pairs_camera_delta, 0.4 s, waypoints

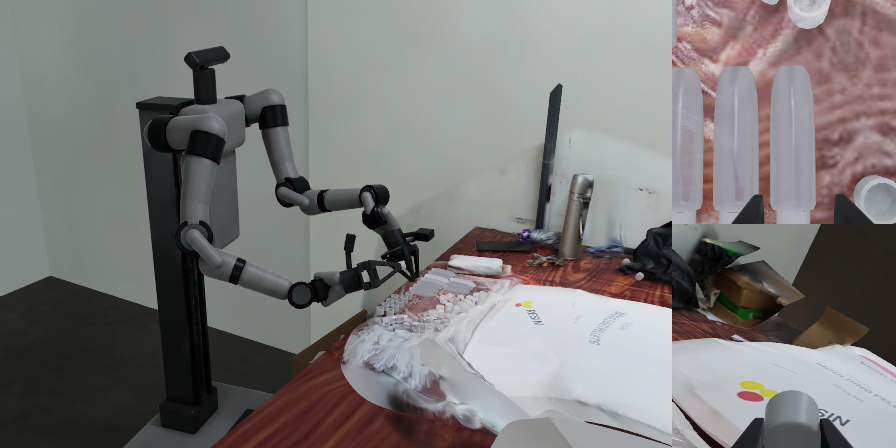R 144 103 1679, 96 -28 -1, -4 -10 -99, 18. L 205 137 1861, 46 88 5, -51 31 -80, 23. Camera 821, 0 -94 -34

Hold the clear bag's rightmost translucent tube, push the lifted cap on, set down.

R: position x=-2 y=+4 z=+10 rotation rx=+0.6 ry=-0.9 rz=+0.5 grip=-14 | L: position x=+1 y=-3 z=-4 rotation rx=-0.8 ry=-0.2 rz=-0.2 grip=-1
